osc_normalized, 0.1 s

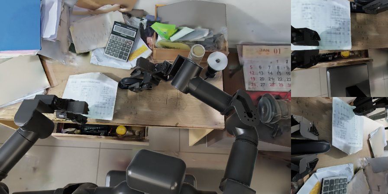R 515 120 43, 5 70 -71, 100 -7 0, 38. L 340 317 50, 6 -35 -93, -99 7 -8, 10. Camera 69 39 1147, 32 1 -95, 4 -100 0

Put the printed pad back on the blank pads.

[0.003, -0.034, -0.001, 0.000, 0.000, 0.000, 1.00, -0.005, 0.020, 0.037, 0.000, 0.000, 0.000, 1.00]
